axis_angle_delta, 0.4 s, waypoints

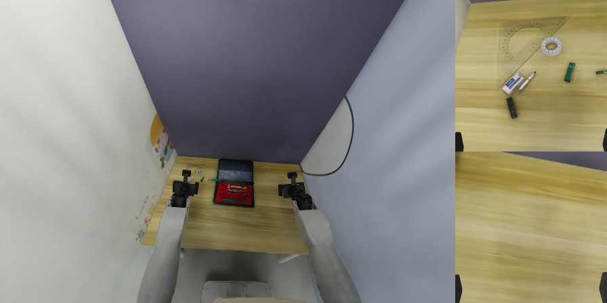R 590 -284 199, 78 -7 -62, 2 -99 14, 89. L 596 300 205, 78 10 -62, 0 -99 -17, 89. Base. Camera 157 61 944, 69 1 -73, 1 -100 0

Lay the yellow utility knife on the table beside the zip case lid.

right position: 0.0 0.0 0.0; gripper: 9.0
left position: 0.0 0.0 0.0; gripper: 8.9
base: 2.0 -0.2 0.0
